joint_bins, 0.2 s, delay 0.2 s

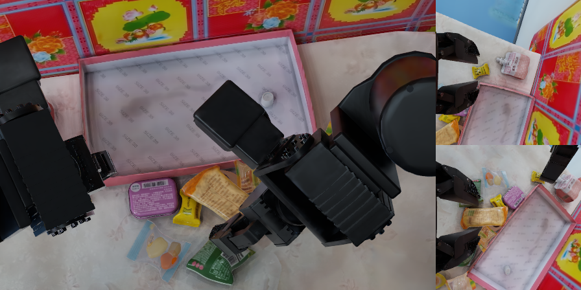R joints -46 -25 52 -97 -98 75 -55, 421 -14 35, 29 24 -93, 64 -76 0, 51. L joints -79 50 -99 -109 139 4 70, 471 185 65, 32 10 -94, 29 -96 0, 39. Camera 171 57 790, 41 -7 -91, -16 -99 0

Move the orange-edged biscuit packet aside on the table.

125 126 133 129 128 123 132 143 128 128 128 128 128 128 128 117
